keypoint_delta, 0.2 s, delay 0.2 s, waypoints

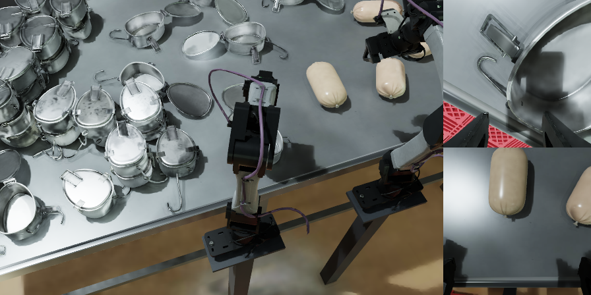R 440 818 849, -15 89 43, 95 1 30, 90. L 103 1031 693, 0 100 -1, 57 1 82, 38. Camera 1149, 0 83 55, 100 0 0

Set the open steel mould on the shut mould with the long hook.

L503528495497499496502499504
